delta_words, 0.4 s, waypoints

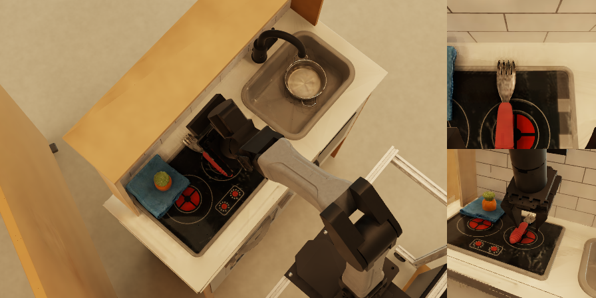R 13 1374 402, -36 88 32, 65 0 76, 41. Camera 1481, 0 96 29, 100 0 0

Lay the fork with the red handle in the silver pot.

R left 16 up 18 near 8 cw 2 tipleft 1 open 4
